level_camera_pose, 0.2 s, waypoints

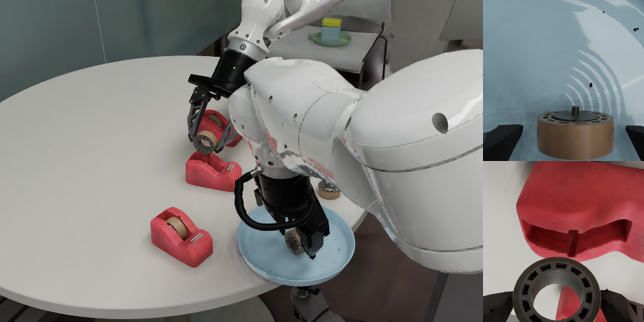R -66 477 757, -42 74 -53, 90 25 -36, 41. L 82 537 559, 15 98 11, 58 0 -82, 56. Camera 562, 0 57 82, 100 0 0
R483619439458574447590525464041 L520634390515598511558500418056

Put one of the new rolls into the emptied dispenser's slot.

R482619440459574447591525466000 L520634390515598511558500418055
